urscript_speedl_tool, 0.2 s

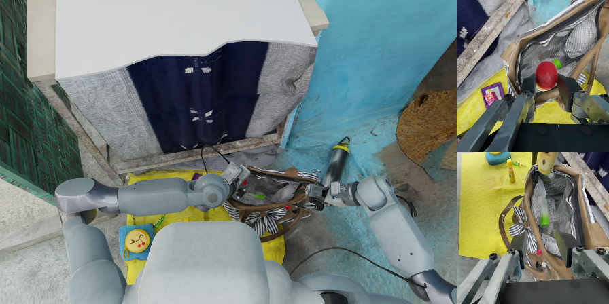R 246 1184 365, -63 76 17, 12 -12 99, 38. L 61 1183 418, 34 86 37, 74 0 -67, 27. Camera 1483, 1 91 42, 100 -1 0

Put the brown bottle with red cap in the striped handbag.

speedl(in_tool([0.008, -0.004, 0.007, 0.00, 0.00, 0.00]), a=5) # right
rq_move(161) # right
speedl(in_tool([0.115, 0.177, 0.184, 0.09, 0.15, -0.18]), a=5) # left
rq_move(225) # left
